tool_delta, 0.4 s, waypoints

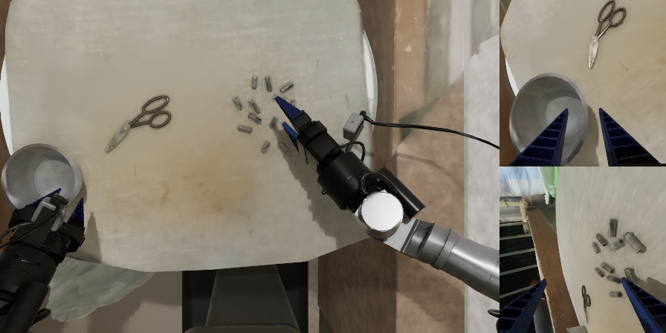R 92 760 107, -50 44 75, 24 90 -37, 103. L -338 741 -65, 8 76 64, 85 28 -45, 43. Camera 847, 3 100 0, 100 -3 0

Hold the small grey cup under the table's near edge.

R498525507500500500500 L469507544500500500501
